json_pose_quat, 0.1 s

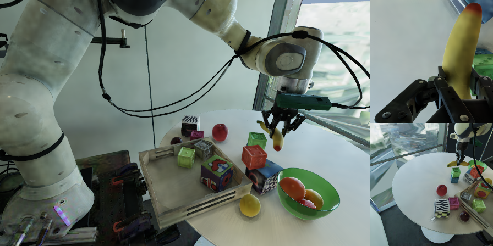R 709 -59 133, 0 -2 -100, -85 52 -1, 33. Camera 188 -454 480, 33 82 -48, 93 -36 2
{"arm": {"position": [0.709, -0.059, 0.133], "rotation": [0.005, 0.490, -0.872, 0.006], "gripper": 0.033}}

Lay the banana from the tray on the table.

{"arm": {"position": [0.760, -0.066, 0.078], "rotation": [0.002, 0.486, -0.874, 0.000], "gripper": 0.000}}
